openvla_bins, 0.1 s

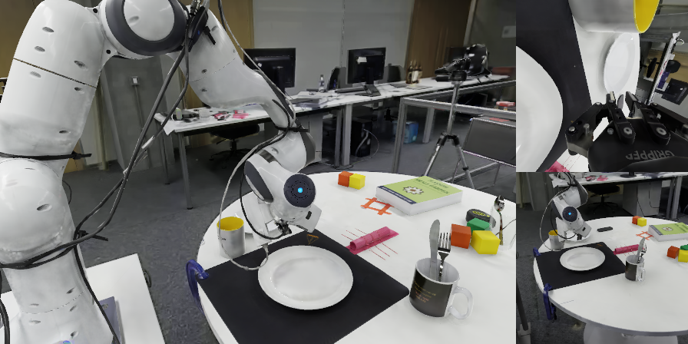R 56 139 979, -9 30 95, -29 -92 26, 26. Camera 577, -4 -93 -37

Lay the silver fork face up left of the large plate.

135 123 121 125 128 119 77
